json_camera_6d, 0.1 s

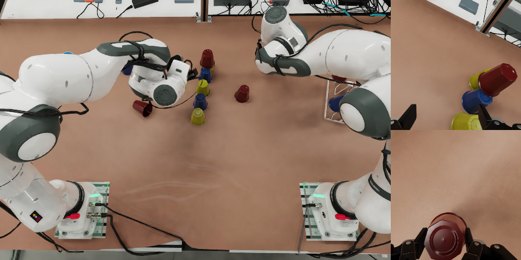R 348 -329 1097, 26 13 96, 64 72 -27, 57. L -56 -238 1032, 10 -39 91, 91 -34 -24, 88. Camera 1048, -2 -33 -94
{"right": {"position": [0.348, -0.329, 1.097], "rotation": [0.725, -0.681, -0.101, 0.639, 0.721, -0.269], "gripper": 0.057}, "left": {"position": [-0.056, -0.238, 1.032], "rotation": [-0.406, -0.854, -0.325, 0.909, -0.339, -0.244], "gripper": 0.088}}

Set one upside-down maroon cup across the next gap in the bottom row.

{"right": {"position": [0.287, -0.284, 1.055], "rotation": [0.556, -0.830, -0.041, 0.806, 0.550, -0.219], "gripper": 0.018}, "left": {"position": [-0.098, -0.219, 1.021], "rotation": [-0.533, -0.844, -0.054, 0.819, -0.500, -0.281], "gripper": 0.088}}
